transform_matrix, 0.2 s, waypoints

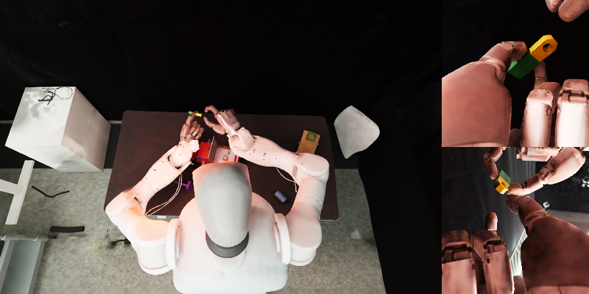R 551 63 284, 50 80 -33, -75 21 -63, 23, tips -51 -77 196, -48 -107 196, -28 -77 96, -8 -81 90, 9 -89 81. L 574 114 262, 61 -48 63, 57 -30 -77, 20, tips -50 79 193, -50 108 194, -29 79 95, -10 81 92, 9 88 82. Camera -14 21 1248, 38 -2 -92, -5 -100 0
right matrix: 0.432 -0.750 0.501 0.551 -0.561 0.211 0.800 0.063 -0.706 -0.627 -0.330 0.284; gripper: 0.023; thumb: -0.051 -0.077 0.196; index: -0.048 -0.107 0.196; middle: -0.028 -0.077 0.096; ring: -0.008 -0.081 0.090; little: 0.009 -0.089 0.081
left matrix: -0.557 0.566 0.607 0.574 -0.825 -0.296 -0.482 0.114 -0.093 -0.769 0.632 0.262; gripper: 0.020; thumb: -0.050 0.079 0.193; index: -0.050 0.108 0.194; middle: -0.029 0.079 0.095; ring: -0.010 0.081 0.092; little: 0.009 0.088 0.082

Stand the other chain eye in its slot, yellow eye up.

right matrix: 0.429 -0.751 0.502 0.551 -0.564 0.212 0.798 0.062 -0.706 -0.625 -0.332 0.281; gripper: 0.025; thumb: -0.051 -0.078 0.196
left matrix: -0.566 0.532 0.629 0.576 -0.824 -0.348 -0.448 0.107 -0.019 -0.772 0.635 0.263; gripper: 0.005
